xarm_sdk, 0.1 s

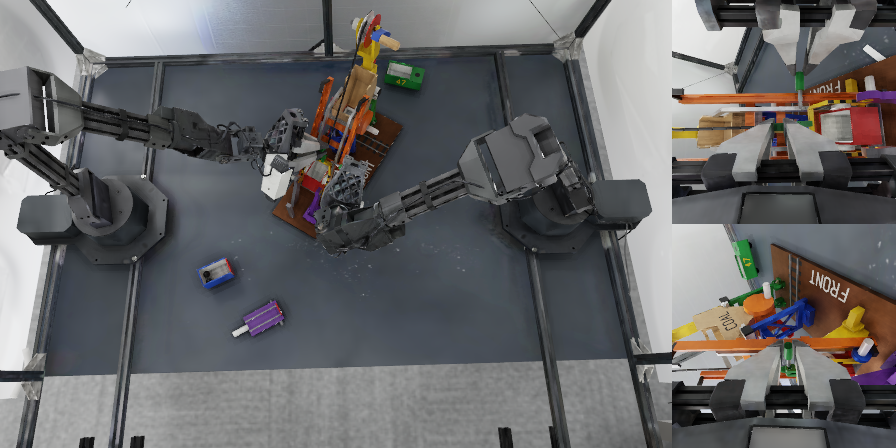R 56 -32 122, 81 -19 -56, -49 32 -81, 9. L 106 20 143, 17 -88 -45, -49 32 -81, 9. Camera -319 -13 968, 30 1 -95, -2 -100 -1
right.set_servo_cartesian([55.8, -31.7, 122.1, -124.3, 9.4, -109.7])
right.set_gripper_position(122)
left.set_servo_cartesian([106.0, 19.8, 143.0, -118.9, -21.9, -157.1])
left.set_gripper_position(123)

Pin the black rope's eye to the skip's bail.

right.set_servo_cartesian([57.6, -30.7, 121.1, -124.4, 9.3, -109.9])
right.set_gripper_position(0)
left.set_servo_cartesian([104.8, 20.7, 142.3, -119.2, -21.8, -157.1])
left.set_gripper_position(0)
